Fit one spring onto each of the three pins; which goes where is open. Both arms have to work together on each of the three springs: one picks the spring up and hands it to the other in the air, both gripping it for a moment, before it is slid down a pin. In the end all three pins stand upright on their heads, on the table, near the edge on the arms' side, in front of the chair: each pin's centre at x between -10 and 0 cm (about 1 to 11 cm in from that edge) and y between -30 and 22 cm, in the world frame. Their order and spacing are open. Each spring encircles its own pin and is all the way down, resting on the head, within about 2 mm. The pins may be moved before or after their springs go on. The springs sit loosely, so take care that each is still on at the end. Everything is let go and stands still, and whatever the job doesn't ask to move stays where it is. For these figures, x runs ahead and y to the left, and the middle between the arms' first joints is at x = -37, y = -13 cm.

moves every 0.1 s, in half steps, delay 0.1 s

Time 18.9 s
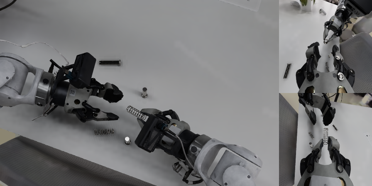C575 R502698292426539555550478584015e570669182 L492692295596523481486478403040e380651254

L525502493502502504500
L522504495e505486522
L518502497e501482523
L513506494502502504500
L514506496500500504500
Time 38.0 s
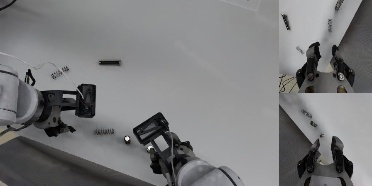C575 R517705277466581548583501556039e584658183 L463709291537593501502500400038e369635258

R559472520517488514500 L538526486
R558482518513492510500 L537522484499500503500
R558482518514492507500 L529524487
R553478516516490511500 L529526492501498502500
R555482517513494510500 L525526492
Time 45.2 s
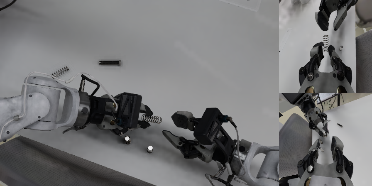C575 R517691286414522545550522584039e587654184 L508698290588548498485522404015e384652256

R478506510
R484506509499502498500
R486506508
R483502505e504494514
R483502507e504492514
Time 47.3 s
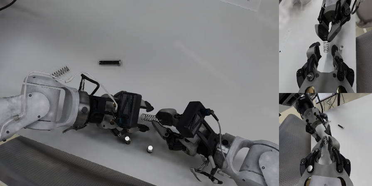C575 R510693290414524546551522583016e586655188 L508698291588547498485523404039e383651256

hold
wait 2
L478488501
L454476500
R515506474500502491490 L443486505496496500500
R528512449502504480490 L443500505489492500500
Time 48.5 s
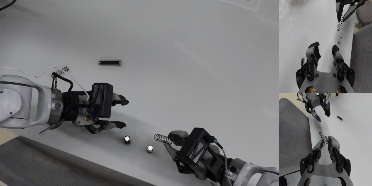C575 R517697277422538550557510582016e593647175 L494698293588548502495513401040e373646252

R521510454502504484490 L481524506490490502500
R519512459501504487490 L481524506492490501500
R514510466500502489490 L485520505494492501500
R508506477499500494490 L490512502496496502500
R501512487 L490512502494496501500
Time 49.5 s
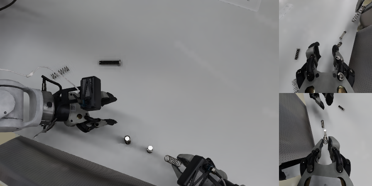C575 R522703266429547552560500580016e596640166 L487706296587549507507502400040e372646250

R498516494 L492512501496496500500
R496510495 L493508499
R499506498
hold
hold
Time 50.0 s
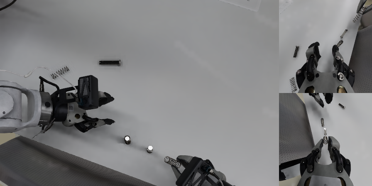C575 R522705266430548553561500580016e596642167 L486707297587550508509500400040e371646249

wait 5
R485500511497498497490
R470502522496498495490
R464498528
R466500528
R475504524
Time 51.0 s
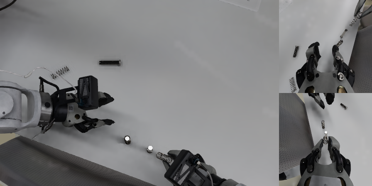C575 R515706269430550551560501580016e594646170 L486708297587550508509500400040e371646249

R480504519
R487506514
R490504511
R493502509
R495502509
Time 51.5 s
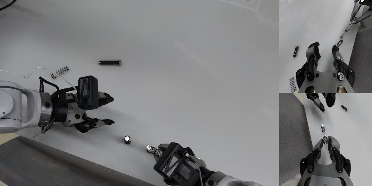C575 R511707272430550551560501580016e591650174 L486708297587550508509500400040e371646249

R495498509490500487490
R495494509480500474490
R490486511481500471490
R490490511481500471490
R489494509479498472490
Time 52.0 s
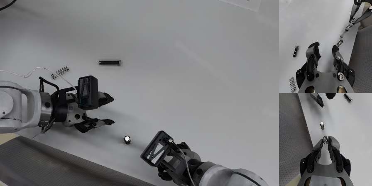C575 R510708274444571542561501580016e589652182 L486708297587550508509500400040e371646249

R487496510478498470490
R489500509483500475490
R491502510488500481490
R496510506488500481490e471514543
R496506506490500487490e478508534
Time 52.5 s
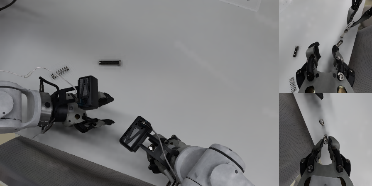C575 R509710275460587529560501580016e584655195 L486708297587550508509500400040e371646249

R496498506
R502498504
hold
hold
R503514501
R503528501
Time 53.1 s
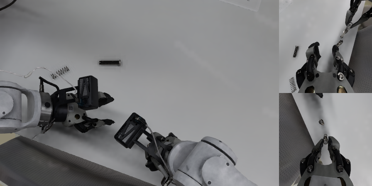C575 R508711276463589527561501580016e581656198 L486708297587550508509500400040e371646249

R501528497
R498524496
R499520498
R498518496
R499516498
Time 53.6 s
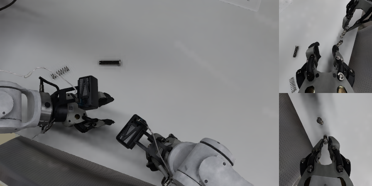C575 R509716276463589527561501579016e581657197 L486708297587550508509500400040e371646249

R499516498
R499512498
R497510499
R497510499
R499508498
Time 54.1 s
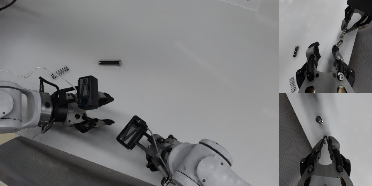C575 R509719276463589527561501579016e580658197 L486708297587550508509500400040e371646249

R499504498
R499502498500498500523
R499502498500498500523
R500500500500500500517
hold
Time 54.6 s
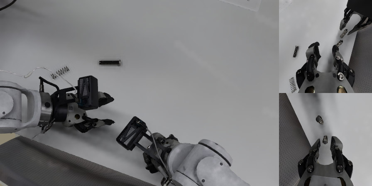C575 R508720275463589526560501580035e580658197 L486708297587550508509500400040e371646250

hold
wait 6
R507472495 L499504529499502518500
R515444489 L496508556499504533500
R514454496 L504496549502502521500
R527460508509502505500 L503498547502502521500
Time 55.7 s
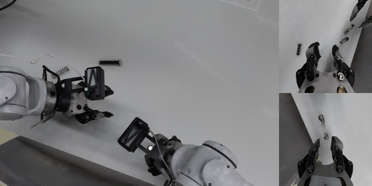C575 R510714274463589526560502580037e583656196 L485709303579561506508500400040e375646254

R544454511512504512500 L495510554498504531500
R539466509508504509500 L502498549502502519500
R540476513511506510500 L503498551501504523500
R548472521517506519500 L495512559498506536500
R567470523517510519500 L503500577501504537500
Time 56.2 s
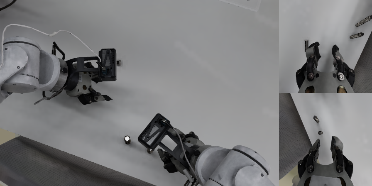C575 R518704277455581536562500578037e589651188 L483712314562579502504500400040e385645263

R569472523517510519500 L499502579501504537500
R562474521516508517500 L503504573502506534500
R555480517513508514500 L501508563500504530500
R543484514510506513500 L503506547500502524500
R533488512507504510500 L505514531500500515500
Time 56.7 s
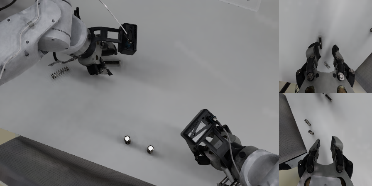C575 R533696283445565551568499574037e595644178 L482715332533594500500500400040e405642276

R525492509505504507500 L508520518501500508500
R520492507504504505500 L507522510501502506500
R517494504504502505500 L508518508
R515494504504502505500 L508514508500500504500
R515496504 L505512507e519486509
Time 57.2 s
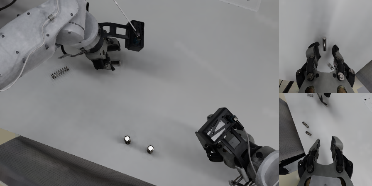C575 R538694285443560555569500572037e596642175 L484719335529596500499500400040e414640278

R512496503503502503500 L505510507502500504500e517484510
R513494505504502505500 L501512508
R512498503 L504510505500502504500
R507498501 L503504503
L502498504
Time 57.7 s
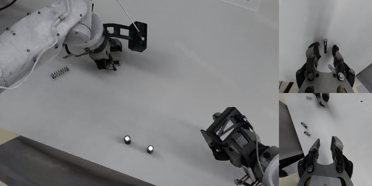C575 R540693286442558557570500571037e596642174 L485722336526596499499499400040e418639279

hold
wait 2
L503512501
L504520500
L506522498
L502516499
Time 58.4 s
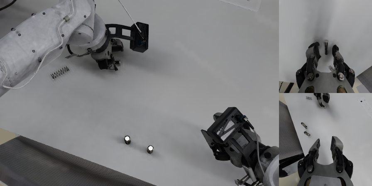C575 R540693286442558557570500571037e597641174 L486725337526597500499500400040e421639279

L501514497
L501516497
L501518497
L501514497e502492504
L501508497500500500488e498490505
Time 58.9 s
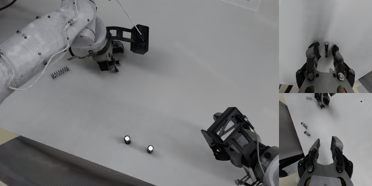C575 R540693286442558557570500571037e597641174 L486728336526596499499499400040e423639279

L497504503503502501488
L498502501502500499465
L500502500500500500470
L499502498500500500484
L499502498500500500488
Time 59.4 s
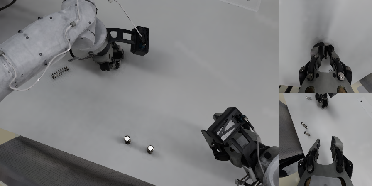C575 R540693286442558557570500571037e597641174 L486729336526597500498500400013e423638280

L499502498500500500489
L499502498500500500489
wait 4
R492496501508502492500 L505472496496496500490
R486492504514504483500 L508442494492492501490
R478490499515502480500 L525438493486484497490
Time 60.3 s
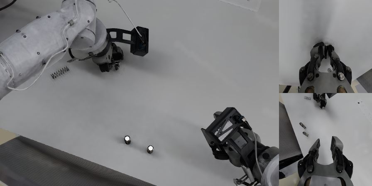C575 R540692287447558562571491569037e597641174 L486725334524597497502496400013e423638280

R475490498513502479500 L538448488481476497490
R475492498513502479500 L540462483478472499490
R475492498515502480500 L541464484475472498490
R475492498515502480500 L539466485475470498490
R472492497514502481500 L537468484476470500490
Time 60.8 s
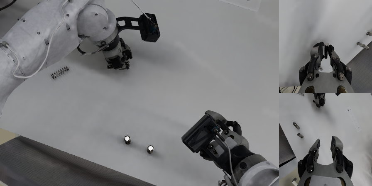C575 R536689288460558571570469565037e596642173 L493716330527595484523477405013e428635281

R473492499514504481500 L538468482476472500490
R473492499514504481500 L540466483476472500490
R471492497514502481500 L539466483475472498490
R471490499514502481500 L539468483475472498490
R473492499514502481500 L539468483476470500490
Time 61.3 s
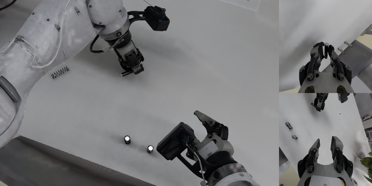C575 R530685288475553581563446555037e593646174 L503709324534589469548455425013e440631280

R473492499515502480500 L540466481476470500490e532478497
R474492500515504480500 L538466482475472498490
R472492501514504481500 L534470483477474501490
R472492501514502481500 L538468482476472500490
R473492503514502481500 L539466479475472498490e498500501
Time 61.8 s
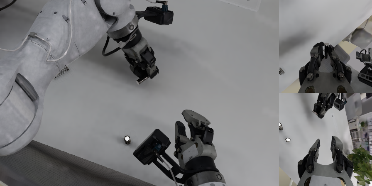C575 R526683289487545588553428545037e590652177 L511703319542582460564442449013e448627279

R475492507514504481500e470534515 L537468480475472498490e476516504
R474494511515504480500e467534519 L537468480475472498490e462526508
R479506522510502487500 L535472480478476499490e451532508
R486514528504500494500 L525478483484480498490e453530507
R496508530504502494500 L519486488489486500490e465524504
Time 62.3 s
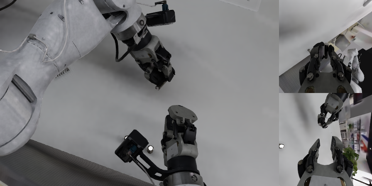C575 R521682294496536593542416534037e583659182 L521695314554571455573434484013e445629279

R495506519 L511490491493492499490
R495504509 L515486494493492499490
L515486494491490500490
L515486494492490497490
L513488494492492497490
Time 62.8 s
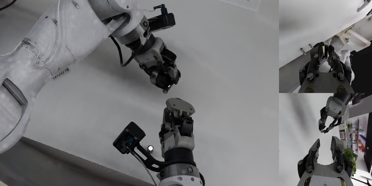C575 R520682296497535594541415533037e581660185 L523693311557568454575434494013e441632279

L512488497493492499490
L515486495493490499490
L511488495495494498490
L504494498e494492507
L503494503e497488508
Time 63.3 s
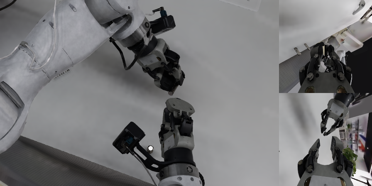C575 R520682296497535594541415533037e581660185 L526691310561565454574433503013e439634279

L497500508
L500496504
L503494503
L503496501
hold
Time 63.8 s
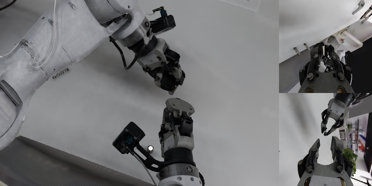C575 R520682296497535594541415533037e581660185 L525691310561565454574433503013e438633280

hold
hold
R501504513
R500508524
R499508522
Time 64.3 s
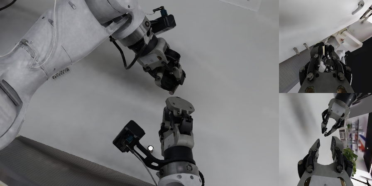C575 R520683298497535593540415533037e580661186 L525691310561565454574433503013e438633280

R500506520
R501506517
R500504515
R499504513
R499504513
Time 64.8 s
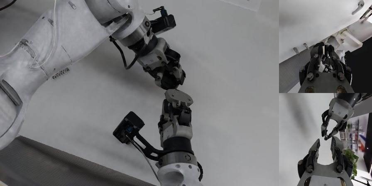C575 R520685302497535594540415533037e579662189 L525691310561565454574433503013e438633280

R500502511
R499500507498500501491
R499500507498500501491
R502500506500500500466
R503500503500500500470
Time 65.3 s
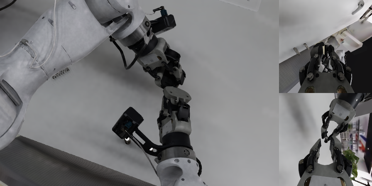C575 R519686304497536593540415534015e578662190 L525691310561565454574433503013e438633280

R500498500501500502485
R500500500500500500489
R500500500500500500489
R500500500500500500489
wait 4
L500500500500500500529
L500500500500500500529
L500500500500500500521
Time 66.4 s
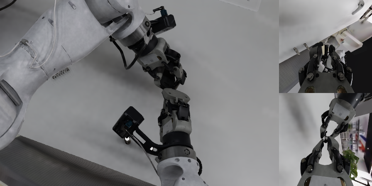C575 R520686304497536593540415534011e578662190 L525691310561565454574433503035e438633280

L500500500500500500505
hold
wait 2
L480482513
L459464526503502501500
L455462532
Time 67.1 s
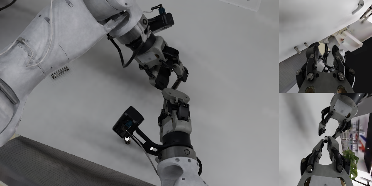C575 R520686304497536593540415534011e578662191 L523689312560565454574433502040e436633280

R482510493488500507490 L447482523514508503500
R461520486478500514490 L435502515524514505500
R460510489483500512490 L443510509519512505500
R460514489481500512490 L444518507519512505500e445488509
R453522483474500516490 L435522506525516507500e436484508
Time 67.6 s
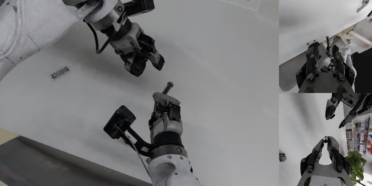C575 R513690302494548588546424545011e574664193 L509686317556572459575435487040e423631283

R463514490481498512490 L444518507519512509500
R463514490481500512490 L450514506519512505500
R459522485474500516490 L440518508526516504500
R463512490481500512490 L448518505518512505500
R467514490483502512490 L451518502518512505500e454480500
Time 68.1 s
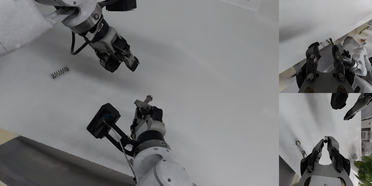C575 R503695298486564576554441560011e568667197 L494690320548582469575444466040e409628284

R454522485476500515490 L439520505525516507500e444476496
R465516489481498511490 L444514507518512507500
R466514491481500511490 L450514504518512505500
R457522486474502516490 L440518508527516506500
R463514490481500512490 L448516505518510505500
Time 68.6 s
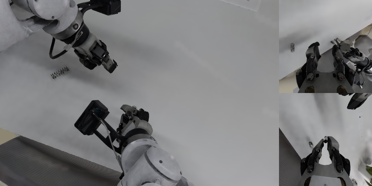C575 R493700294479576561560460570011e561669201 L481693322541589480572456447040e397625282

R467514490481500511490 L450516500518512505500
R456522484474500516490 L439520505524516505500
R464514492481500512490 L449516503517512504500
R466516491481500511490 L449518503518512505500
R456524484473500514490 L440518506525516507500
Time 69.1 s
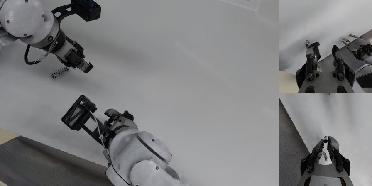C575 R483705291469584546563482576011e554670205 L468696324536593493567470432040e386622278

R466516491481500512490 L448516501516510506500
R479526496488500507490e499494513 L452516499515510504500
R482536495490500507490e504492514 L450518504519514505500
R487538495491500504490 L446518501518510505500
R494522496494502502490 L472512497508506503500
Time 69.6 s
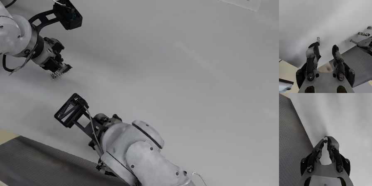C575 R476712288462586533563498577011e550670208 L454700326531595508559487421040e376619273

R495510498 L477510497505506502500
R496508500 L475510502510506502500
R497510499e509494507 L472510501508504503500
R497508499e510492509 L479510496506506504500
R503506501 L482508499505504502500
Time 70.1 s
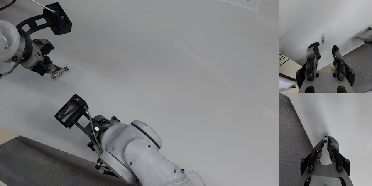C575 R474716288461586532564501577011e550669208 L448701327530594514555494417040e371618269

R503504501 L484508498504504500500
R502504499 L484508498505504502500
R503506501 L484508498505504502500
R502506499 L488508498
R502504499 L492506497
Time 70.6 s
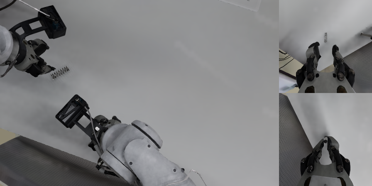C575 R475716288461586532564500577011e551669209 L445702327530594517552499415040e369617267

Re508494508 L497504497
R500502500500500500529e508494508 L497504499
R502502499499500498529 L497504499
R502502499499500498522 L499504498
R500500500500500500505
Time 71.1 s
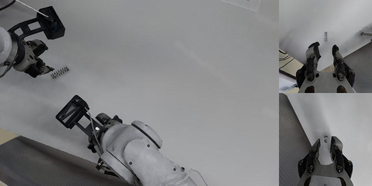C575 R475717288461587532564500577036e552668209 L444702327530594517552499415040e369617267

hold
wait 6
R509472496 L497506499
R519444489 L495514498
R520438491 L495516498
R538456497507500506500 L496516495
